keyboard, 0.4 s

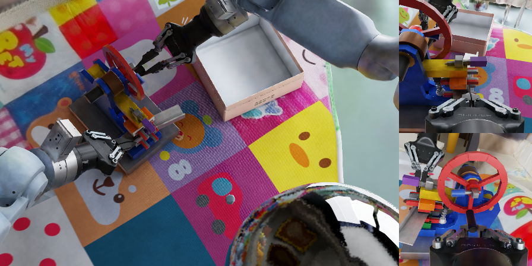R -121 991 556, -80 50 -32, -51 -29 81, 18. L -133 1013 403, 53 70 47, 67 0 -74, 3. Camera 1113, 0 92 39, 100 0 0

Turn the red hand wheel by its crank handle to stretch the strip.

R> d24 r10 s26 x18 L> a1 f1 x3
